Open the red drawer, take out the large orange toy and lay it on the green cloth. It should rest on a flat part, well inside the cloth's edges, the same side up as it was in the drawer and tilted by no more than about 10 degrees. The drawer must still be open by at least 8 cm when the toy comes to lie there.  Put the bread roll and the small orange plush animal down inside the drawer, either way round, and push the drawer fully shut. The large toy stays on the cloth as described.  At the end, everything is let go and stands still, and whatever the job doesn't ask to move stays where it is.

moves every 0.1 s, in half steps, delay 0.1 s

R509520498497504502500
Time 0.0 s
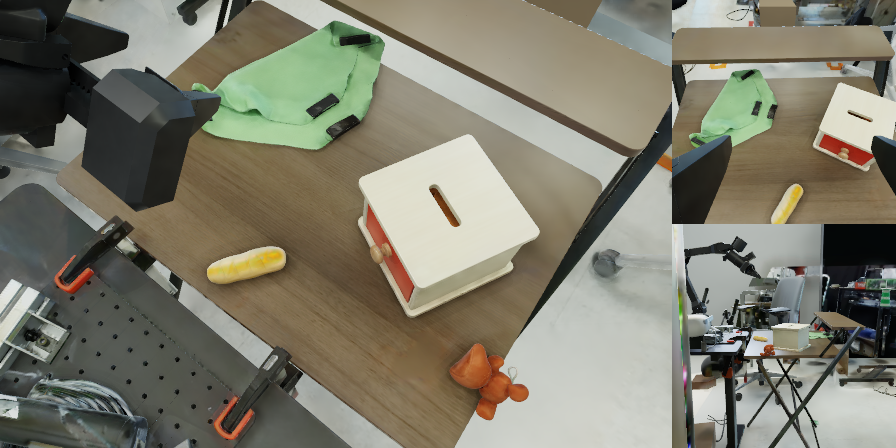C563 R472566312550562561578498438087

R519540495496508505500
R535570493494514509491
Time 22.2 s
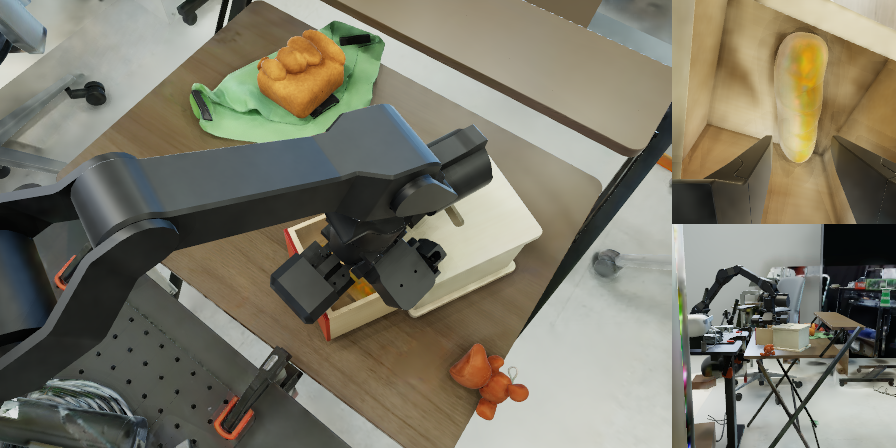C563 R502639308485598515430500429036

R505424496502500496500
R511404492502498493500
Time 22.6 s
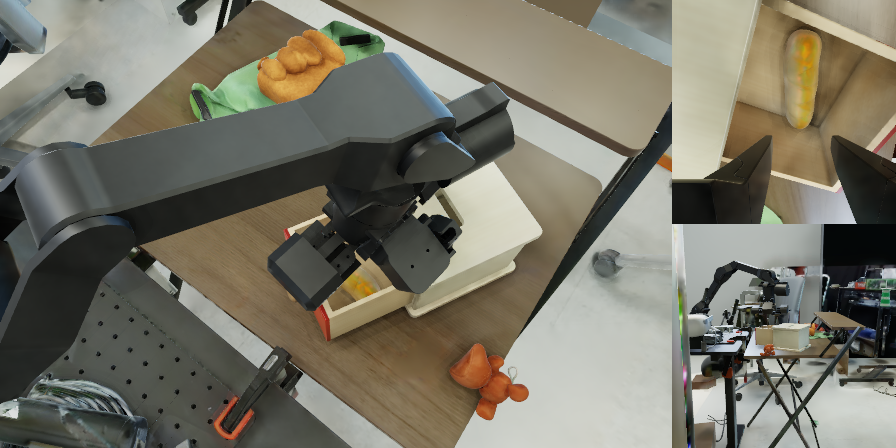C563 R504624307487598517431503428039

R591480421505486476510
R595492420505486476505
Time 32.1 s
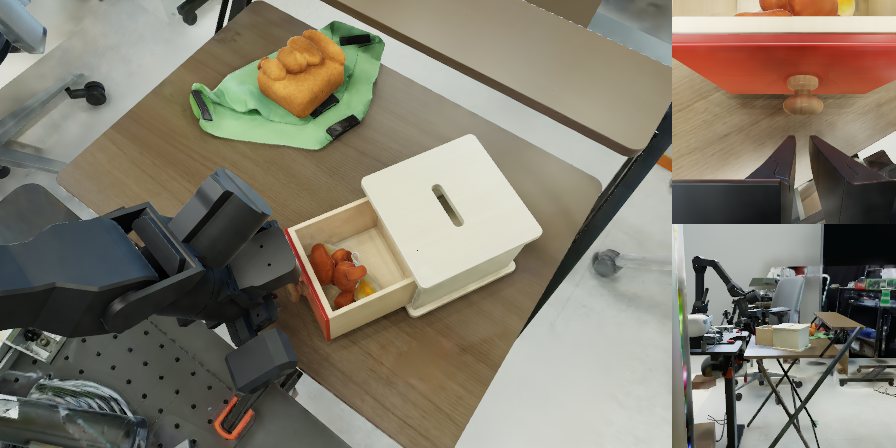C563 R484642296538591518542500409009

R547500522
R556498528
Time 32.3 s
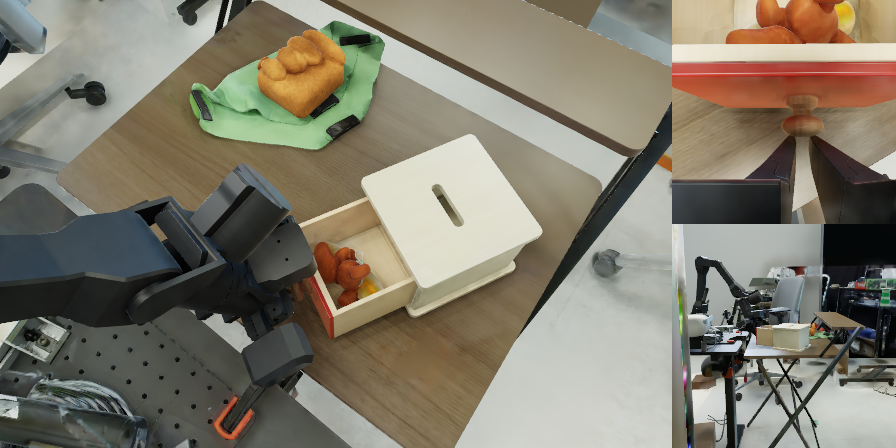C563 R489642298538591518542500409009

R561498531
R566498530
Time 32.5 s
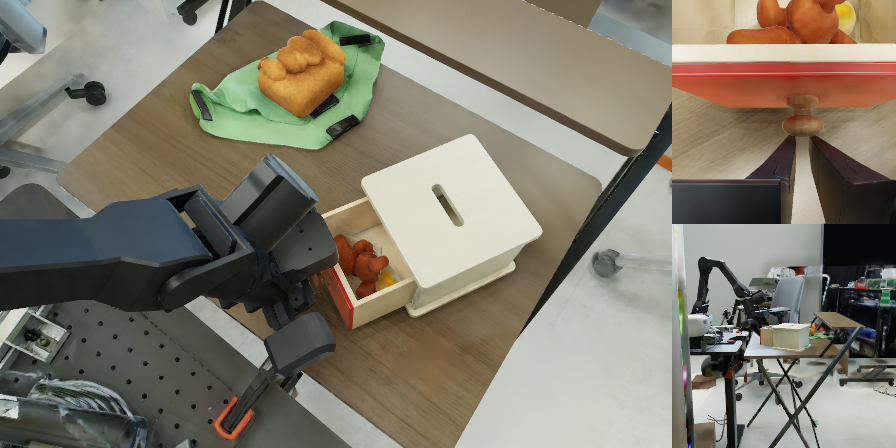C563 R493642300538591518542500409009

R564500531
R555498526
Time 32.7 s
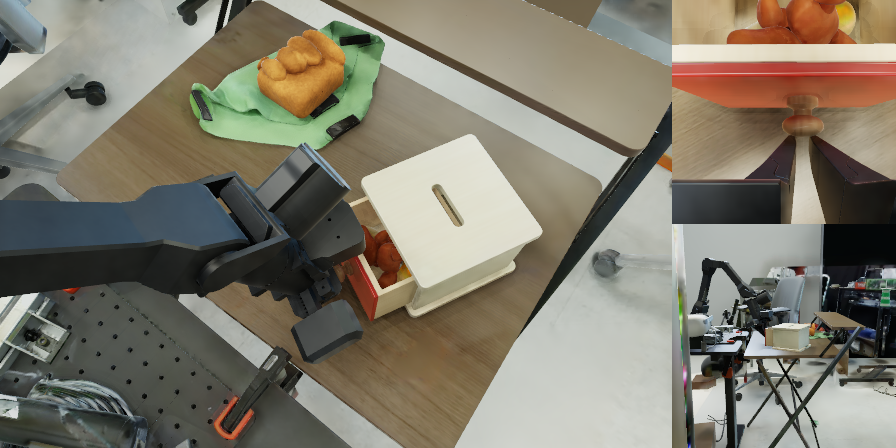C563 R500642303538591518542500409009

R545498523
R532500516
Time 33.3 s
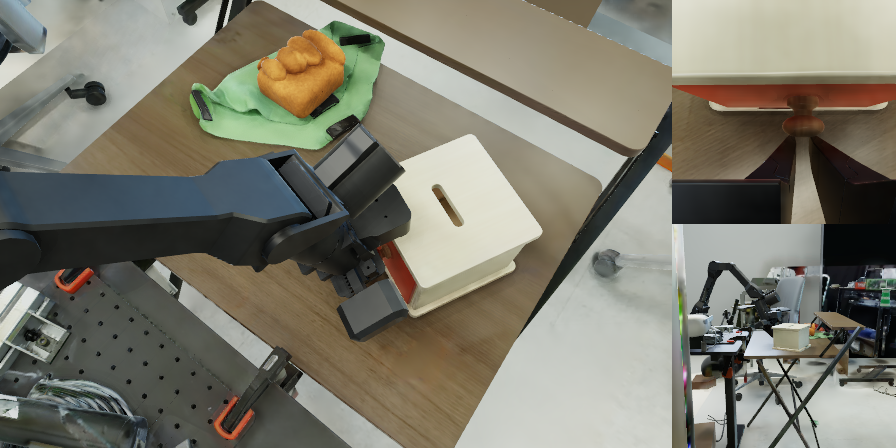C563 R510642308538591518542500409009

R504500502
hold
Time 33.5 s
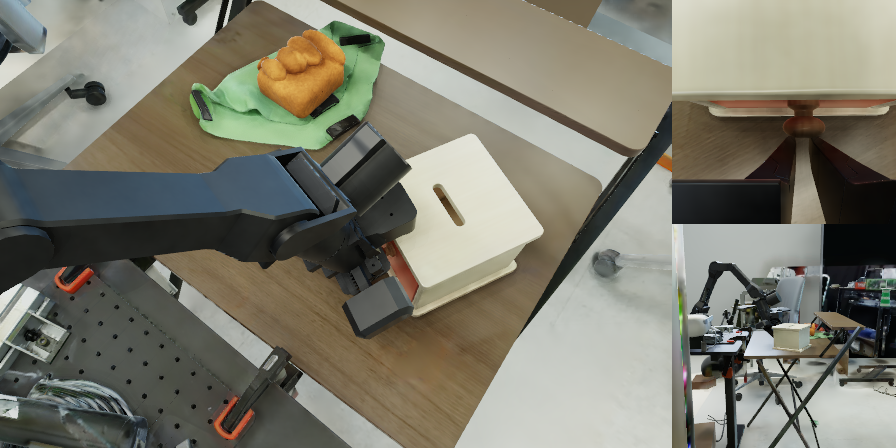C563 R511643309538591518542500409009

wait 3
R480488490
R461476482
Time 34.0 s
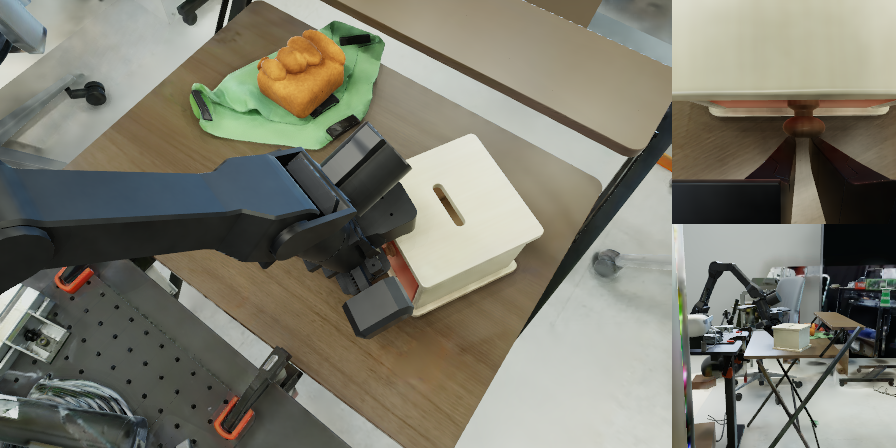C563 R509642308538591518542500409009

R444454472500498500540
R439436469500498500540
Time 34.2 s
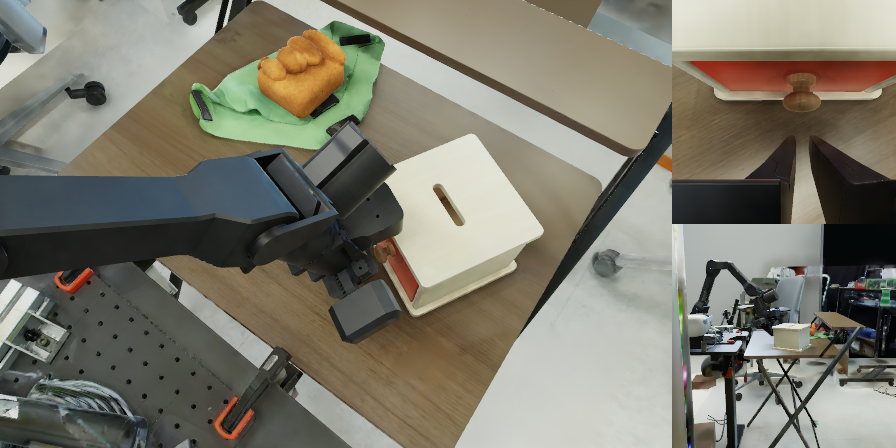C563 R506639306538591518543500410016

R449438473500500500540
R460450480500500500540
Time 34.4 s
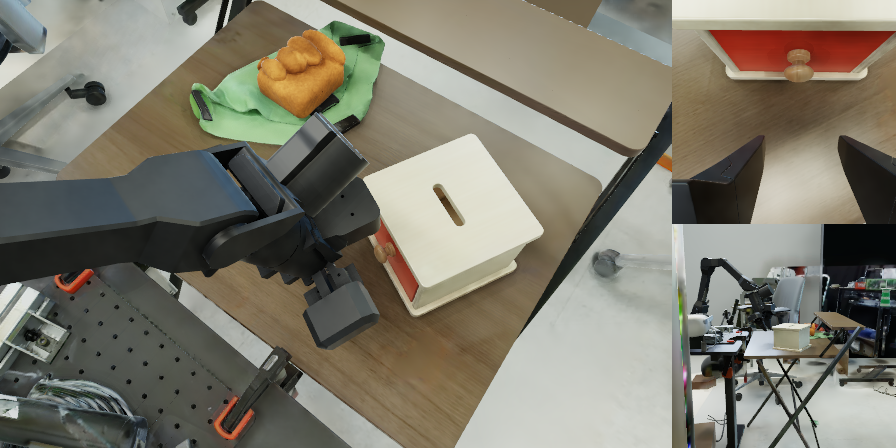C563 R500632304538591519544500410052

R479476489500500503528
R492492496500500503509
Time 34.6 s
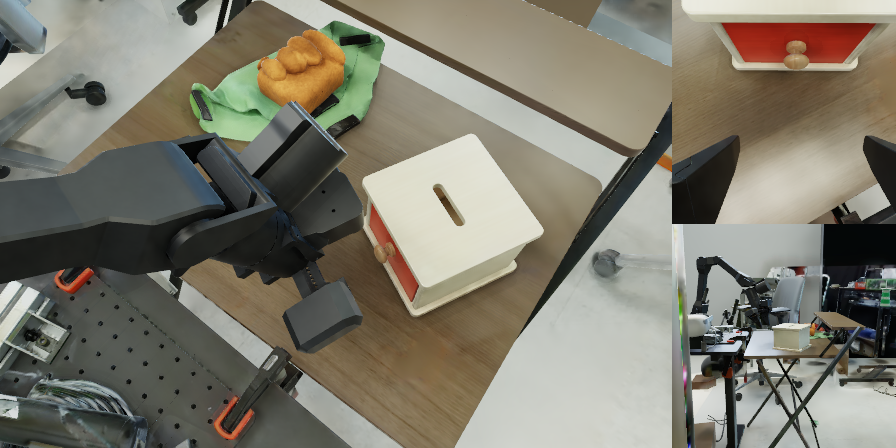C563 R497628302538591519544500410082

hold
hold
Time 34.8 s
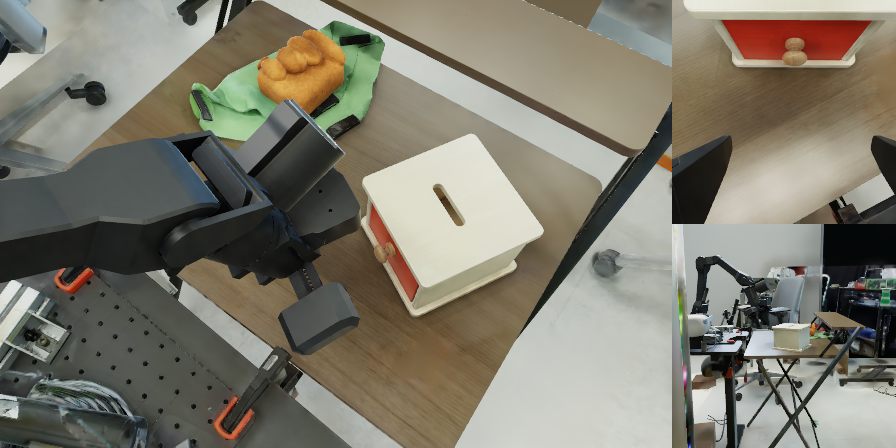C563 R496627301537591518544500410086

hold
hold
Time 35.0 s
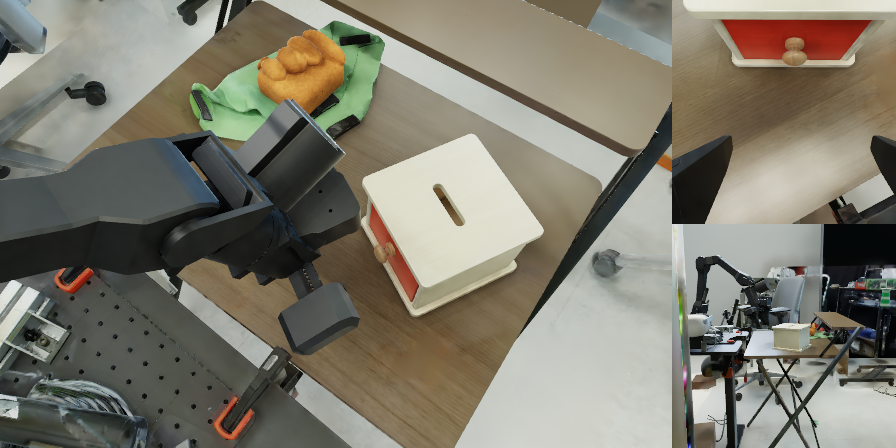C563 R496627301537591518544500410086

hold
hold
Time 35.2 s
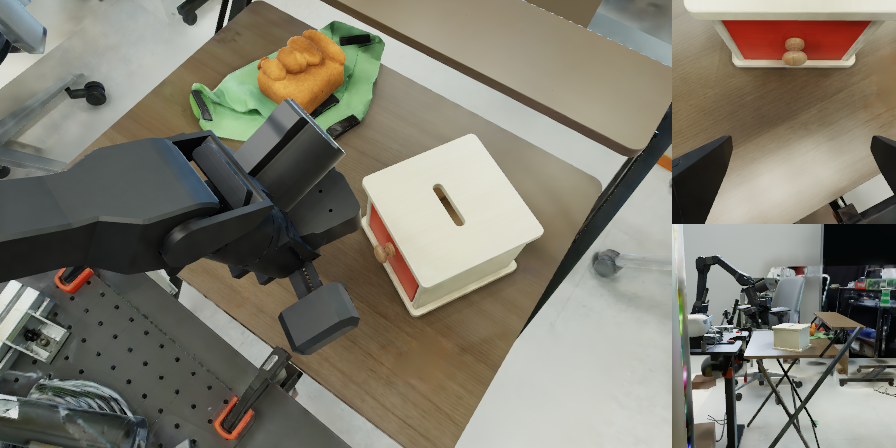C563 R496627301537591518544500410086

hold
hold
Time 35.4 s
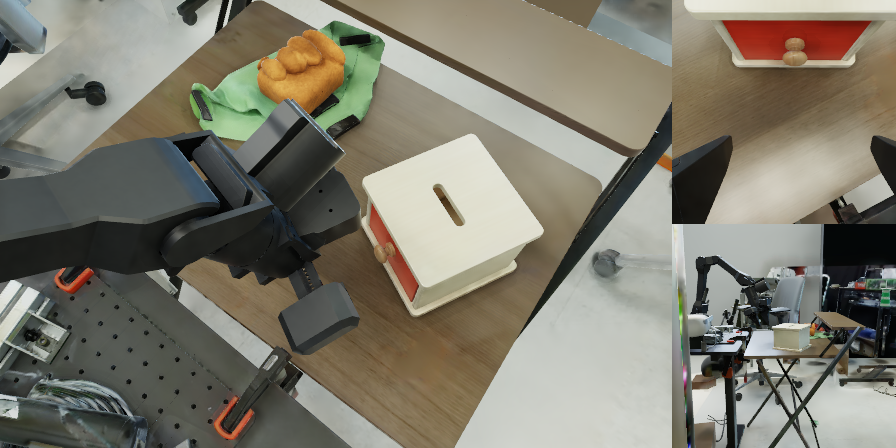C563 R496627302537591518543500410086

hold
hold
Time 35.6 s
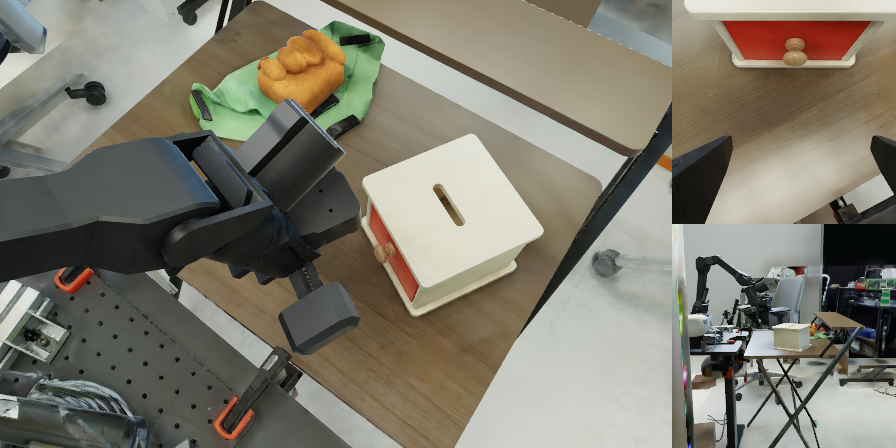C563 R496627302537591518543500410086

hold
hold
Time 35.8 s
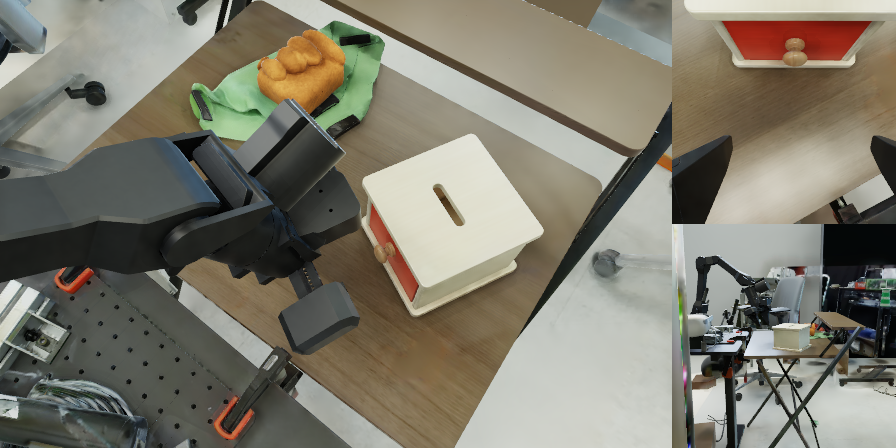C563 R496627302537591518543500410086

hold
hold
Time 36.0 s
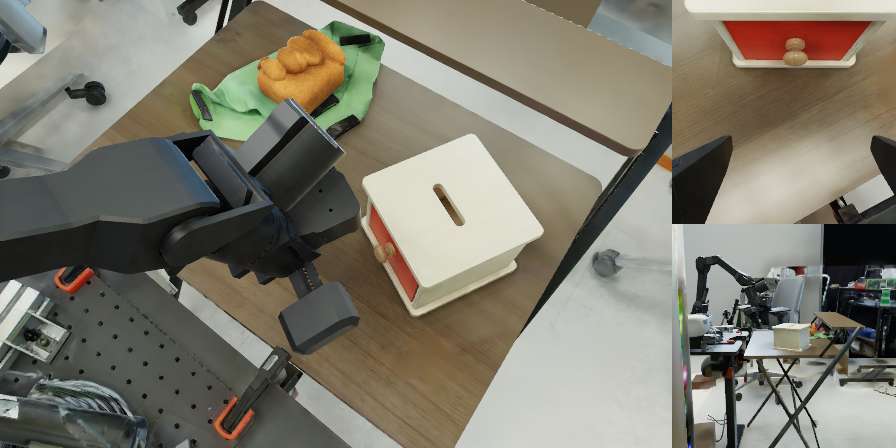C563 R496627302537591518544500410086

done
